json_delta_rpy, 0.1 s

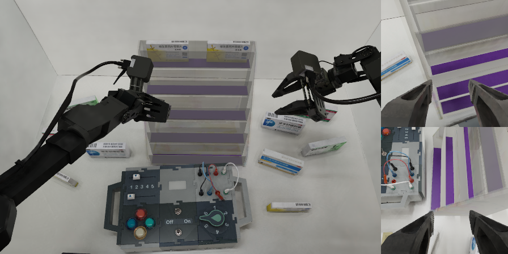R 416 -196 285, 1 70 -72, 100 3 4, 42. L 425 128 250, 60 -16 -78, -26 -97 0, 42. Camera 14 7 862, 49 2 -87, 3 -100 0

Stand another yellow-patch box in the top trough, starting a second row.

{"right": {"position": {"x": -9.6, "y": -5.4, "z": -8.8}, "rotation": {"roll": -1.5, "pitch": 0.1, "yaw": 0.0}, "grip": 0.65}, "left": {"position": {"x": -0.7, "y": -8.8, "z": 5.6}, "rotation": {"roll": -0.6, "pitch": 0.9, "yaw": -4.2}, "grip": 0.65}}
